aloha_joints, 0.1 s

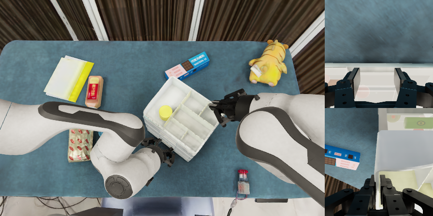R joints 44 -32 -42 -162 27 159 57, 436 -158 242, 35 52 -78, -83 55 -1, 5. L joints 57 55 -70 -158 141 137 39, 340 -9 33, 48 -31 -82, 55 83 1, 43. Camera 192 -17 845, 35 3 -94, 7 -100 -1
[1.001, 0.952, -1.229, -2.749, 2.455, 2.395, 0.689, 0.51, 0.773, -0.565, -0.741, -2.821, 0.474, 2.773, 0.994, 0.06]

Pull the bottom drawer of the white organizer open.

[0.973, 0.952, -1.211, -2.739, 2.447, 2.404, 0.689, 0.78, 0.773, -0.565, -0.741, -2.821, 0.475, 2.771, 0.994, 0.00]
